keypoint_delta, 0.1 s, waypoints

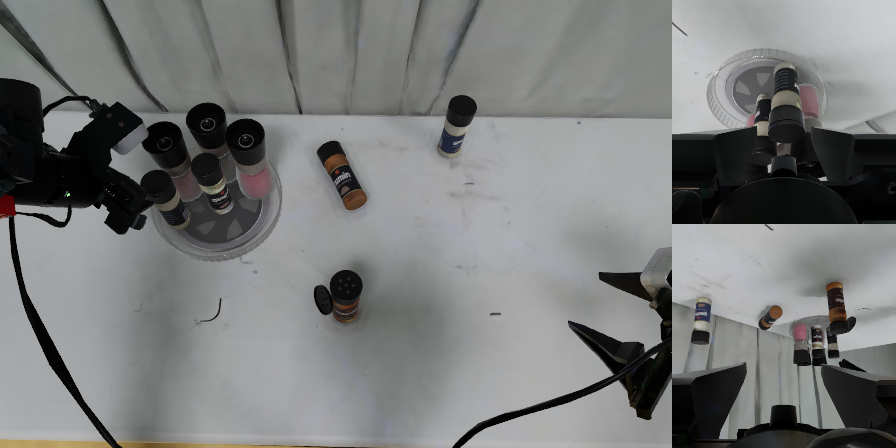R 261 503 152, -64 55 54, -66 -3 -75, 67. L -263 575 327, 32 86 39, -78 1 62, 50. Camera 719, -1 90 44, 100 1 0

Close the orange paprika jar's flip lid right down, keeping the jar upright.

R474534523464486490482484466 L497473447481497508499497517
